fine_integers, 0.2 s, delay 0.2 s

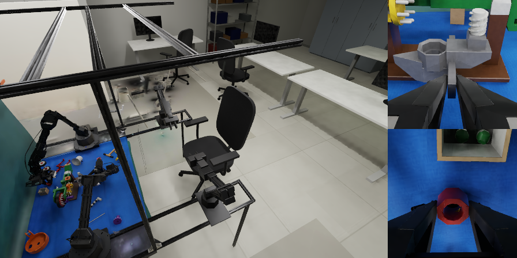R 264 -136 18, 1 1 -100, 99 -14 1, 27. L 4 -24 60, 99 -11 -12, -11 -99 0, 7. Camera -346 1033 1182, -32 -70 -63, -91 42 0
26386,-13641,1792,23722,20587,160,2714,353,-2434,5962,22965,-1231,20254,666

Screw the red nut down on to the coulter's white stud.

25891,-13847,3096,23616,20681,-194,0,1545,-2611,5407,22977,-1258,20272,0
